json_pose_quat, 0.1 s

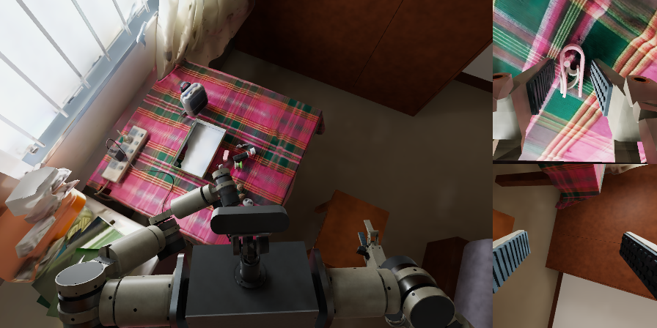R 212 -448 96, 92 0 -39, 39 1 92, 76. L 359 87 21, 0 3 -100, -100 -5 0, 34. Camera 44 17 1248, 36 -2 -93, -4 -100 1
{"right": {"position": [0.212, -0.448, 0.096], "rotation": [0.395, 0.587, 0.590, 0.389], "gripper": 0.076}, "left": {"position": [0.359, 0.087, 0.021], "rotation": [0.012, -0.725, 0.688, 0.010], "gripper": 0.034}}

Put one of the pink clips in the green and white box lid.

{"left": {"position": [0.359, 0.087, 0.019], "rotation": [0.011, -0.725, 0.689, 0.011], "gripper": 0.033}}
